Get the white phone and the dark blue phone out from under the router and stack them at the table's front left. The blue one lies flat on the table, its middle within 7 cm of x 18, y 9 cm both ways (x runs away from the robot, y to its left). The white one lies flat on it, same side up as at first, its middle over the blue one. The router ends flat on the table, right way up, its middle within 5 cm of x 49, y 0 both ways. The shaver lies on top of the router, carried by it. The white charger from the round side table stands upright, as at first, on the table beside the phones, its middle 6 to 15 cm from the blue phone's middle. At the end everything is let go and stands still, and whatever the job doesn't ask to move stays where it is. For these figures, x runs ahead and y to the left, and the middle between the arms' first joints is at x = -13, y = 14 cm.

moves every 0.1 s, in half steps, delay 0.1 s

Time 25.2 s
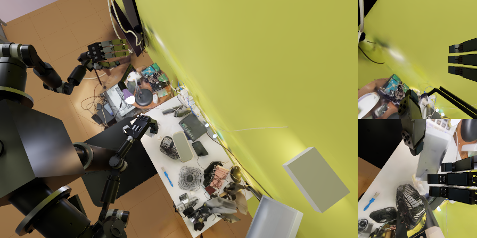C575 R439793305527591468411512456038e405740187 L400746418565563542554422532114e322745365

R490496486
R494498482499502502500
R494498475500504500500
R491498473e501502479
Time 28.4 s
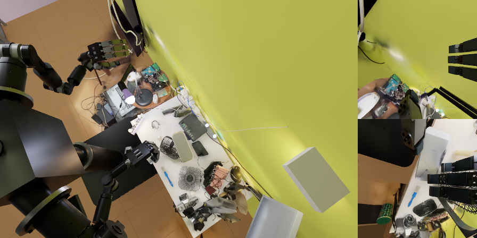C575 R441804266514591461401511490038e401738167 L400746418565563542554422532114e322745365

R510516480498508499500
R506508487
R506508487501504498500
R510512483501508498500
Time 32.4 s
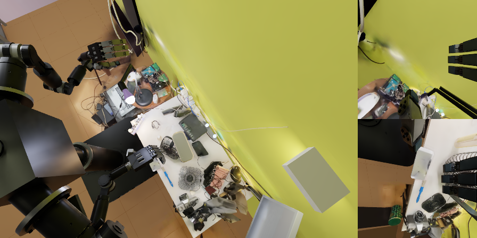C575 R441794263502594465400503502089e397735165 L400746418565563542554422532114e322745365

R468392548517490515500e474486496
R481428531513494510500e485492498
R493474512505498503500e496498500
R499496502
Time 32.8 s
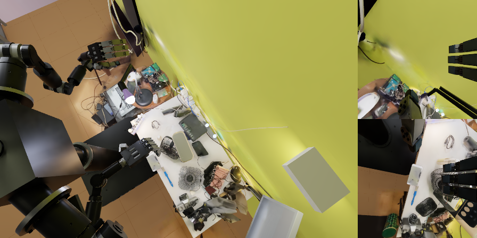C575 R436778270497596473400496497089e393733164 L400746418565563542554422532114e322745365

hold
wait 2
R501502510500498500500e505504508
R508510540498492496500e522518530
R519518575496484491500e541532558
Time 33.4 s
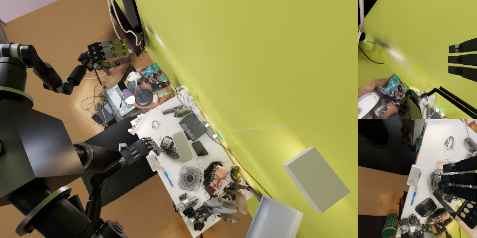C575 R437780273499596471400497494089e397735168 L400746418565563542554422532114e322745365

R534518605497480489500e561538580
R550512620495478485500e577536597
R566502625493478481500e583528605
R574494621494480480500e582516603
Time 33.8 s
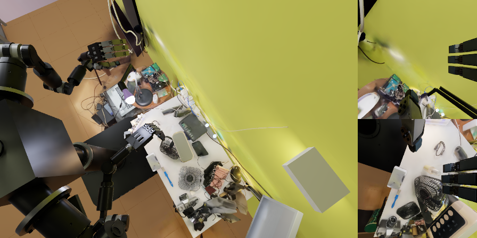C575 R445783293512594468402505480089e408741183 L400746418565563542554422532114e322745365

R578486607495484481500e577506592
R568482580495490485500e561498573
R543486548496496491500e537496544
R517492518e516498517
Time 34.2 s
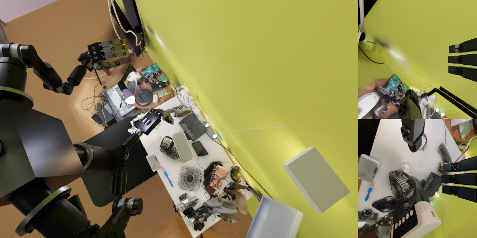C575 R459781313527590465406516470089e422742200 L400746418565563542554422532114e322745365

R502496504
hold
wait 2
R506508501497500501500e504500505
R520526503489506503500e509494524
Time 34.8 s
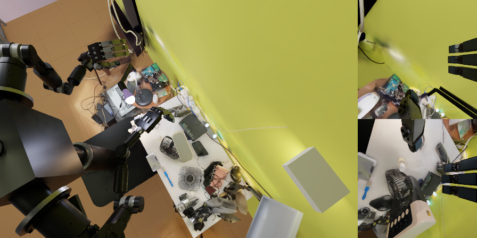C575 R460781314527589464406516469089e424742204 L400746418565563542554422532114e322745365

R539548501479512504500e515486549
R553558498472516504500e519478568
R558560489465518504500e520470578
R561552481461520506500e521462584
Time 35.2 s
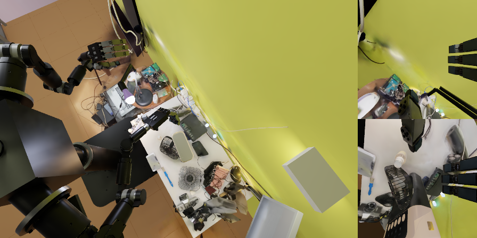C575 R470792313522582447404510476089e427739213 L400746418565563542554422532114e322745365

R556542471463520507500e521460576
R545526469468518506500e517462564
R534514472474514505500e512466550
R519504481485508502500e507480530
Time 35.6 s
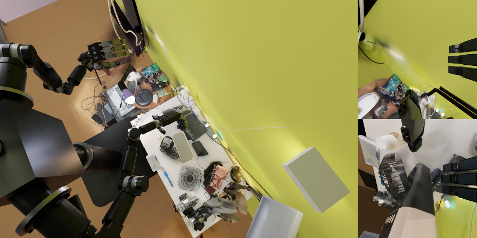C575 R482800306509563423401500489089e431731228 L400746418565563542554422532114e322745365

R506498494e503492511
hold
hold
hold
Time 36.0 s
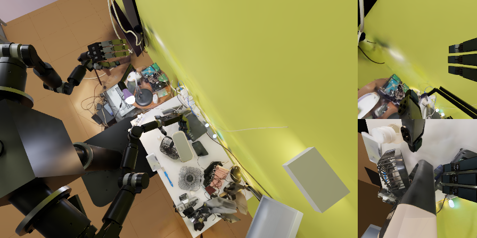C575 R482800305508561421400500490089e431729231 L400746418565563542554422532114e322745365

hold
R508510498503502499487
R515518495505504496487
R519520493503502495500
R519520493503502495500
R519520493503504495500
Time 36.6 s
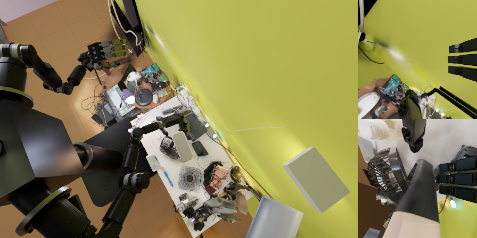C575 R485804304507564423400502493075e432729231 L400746418565563542554422532114e322745365

R519518493501502494500
R515518491501502494500
R512520488503502495500
R511520486502502497500
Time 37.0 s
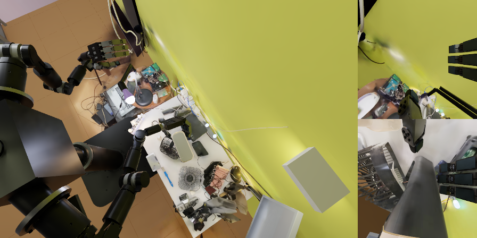C575 R489808302508565424400507495075e432729231 L400746418565563542554422532114e322745365

R508512491
R502518497
R498526499
R497526501
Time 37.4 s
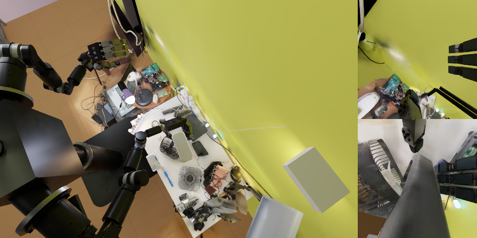C575 R490811301509565425400508495076e432729232 L400746418565563542554422532114e322745365

R500500500500500500500
R500500500500500500500
R505496503
hold
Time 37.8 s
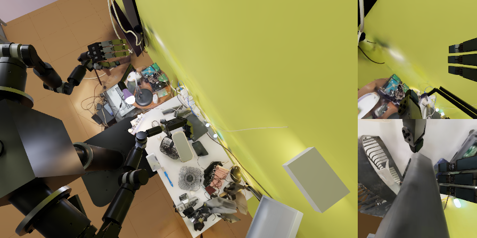C575 R492810301510565425401510496076e432728232 L400746418565563542554422532114e322745365

hold
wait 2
R490502494502496497506
R479504489503492495506
R481504488502494497500
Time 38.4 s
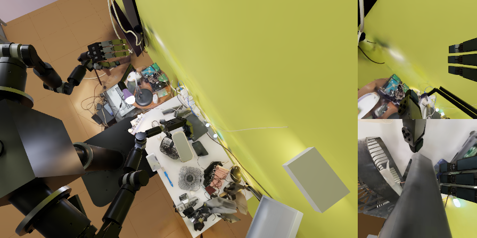C575 R490810301512566426401511494081e432729231 L400746418565563542554422532114e322745365

R494514491
R500526496
R499520502
R499508513506488501500
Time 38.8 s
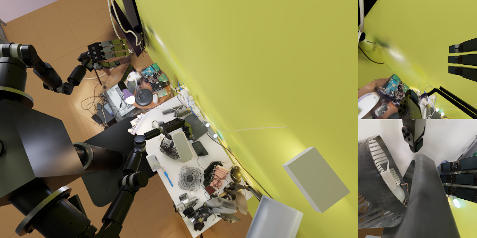C575 R490813299515565426401514492080e432731228 L400746418565563542554422532114e322745365

R496502526511476502500
R500506519509480501500e513524456
R499506516506486501500e495510481
R493502519503490502500
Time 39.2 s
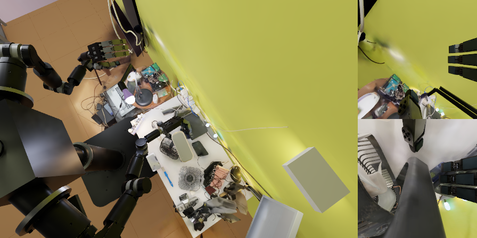C575 R489814304525570433403514478080e435735222 L400746418565563542554422532114e322745365

R492502516504492500500
R491502515503494502500
R492502514
R491502515
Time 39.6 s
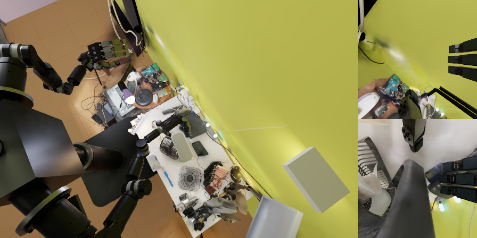C575 R488814308526572435404513475081e434735222 L400746418565563542554422532114e322745365

R492502514502498501500
R496488507
R499476502
R503472499
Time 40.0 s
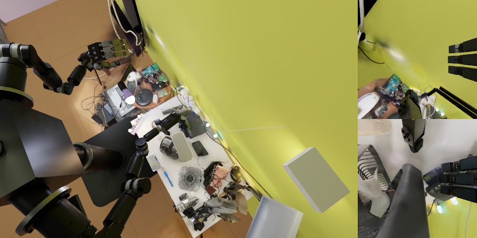C575 R486812310527572437404512473081e434735222 L400746418565563542554422532114e322745365

R501472498
R501484498
hold
hold
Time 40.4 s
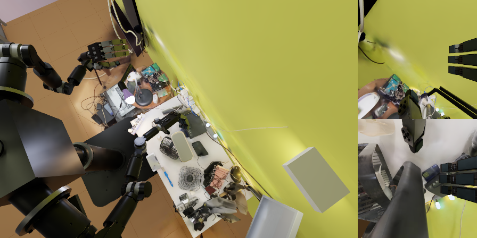C575 R486808310527573437404512474081e434736220 L400746418565563542554422532114e322745365

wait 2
R503502488497504498500
R507504476494510499500
R506504475496512500500
R506504475496512500500
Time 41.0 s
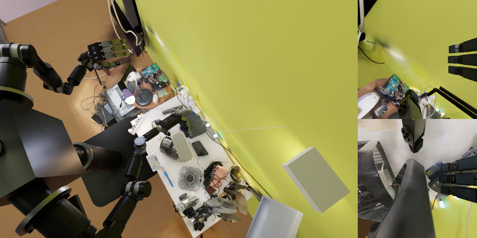C575 R487809306523570433403513479081e433735221 L400746418565563542554422532114e322745365

R509504475493512500500
R507504481496510500500
R503502488498506499500
R504502490497504501500
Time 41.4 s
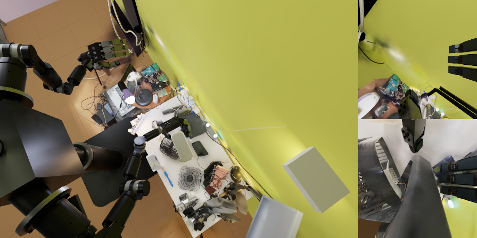C575 R488810301518568429402512486081e432734223 L400746418565563542554422532114e322745365

R504514498
R503522502
R502516504
R501512506
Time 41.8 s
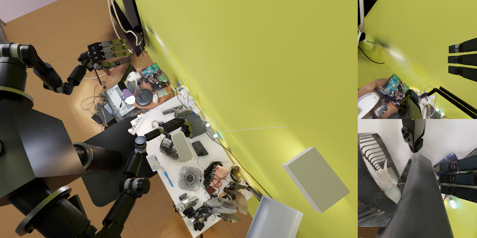C575 R490812301518566427402513487080e432733225 L400746418565563542554422532114e322745365

R501514506
R497510512504496500500
R493504519506494501500
R492502516505494503500
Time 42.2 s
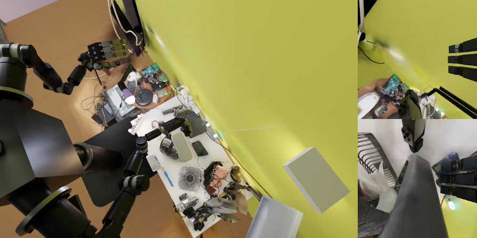C575 R490814303520567429402514485080e432732227 L400746418565563542554422532114e322745365

R493502515505494503500
R496502510
R495502509
R491502511
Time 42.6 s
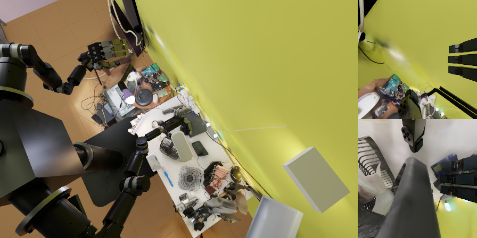C575 R490814305521569431402513483080e432732226 L400746418565563542554422532114e322745365

R491502511503498502500
R493502512
R495502509502500504500
R493500507
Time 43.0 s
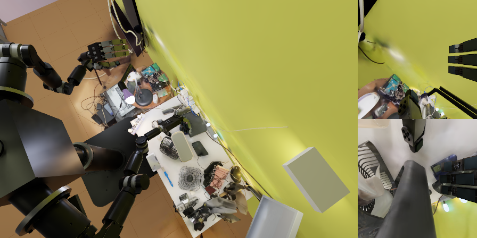C575 R489814307522570432402512482080e432731228 L400746418565563542554422532114e322745365

R496500507
R496502507
R493502507
R494500506503500502500
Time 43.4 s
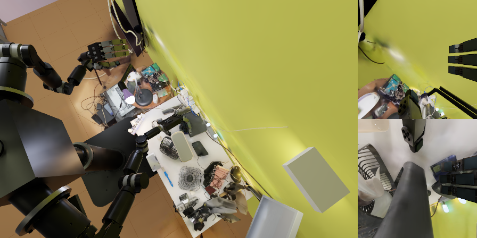C575 R488814308521570432402512482080e431730229 L400746418565563542554422532114e322745365

R496500507
R495502504
R495502504
R497502505501498503500
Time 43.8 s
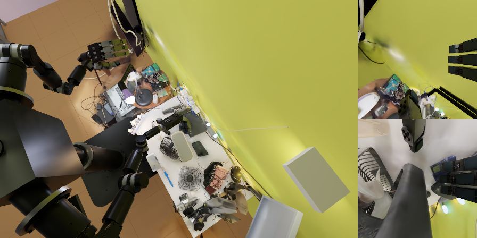C575 R487814309520571433402511482080e431730229 L400746418565563542554422532114e322745365

R496500507
R495502504
R495502504
R496502507503500502500
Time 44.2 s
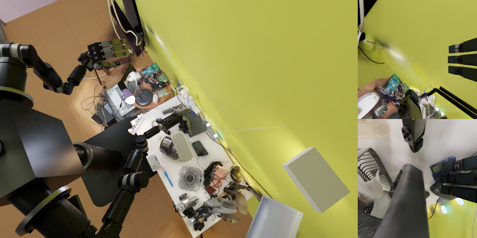C575 R487814310521571433402511481081e431730230 L400746418565563542554422532114e322745365

R496500507
R496500502
hold
hold
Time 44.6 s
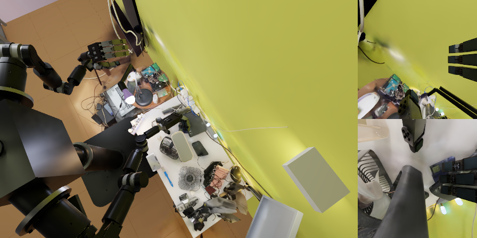C575 R487814311521572434402511481081e431730230 L400746418565563542554422532114e322745365

hold
hold
R487502502502504504500
R477502502504506505500
R471500501504506505500
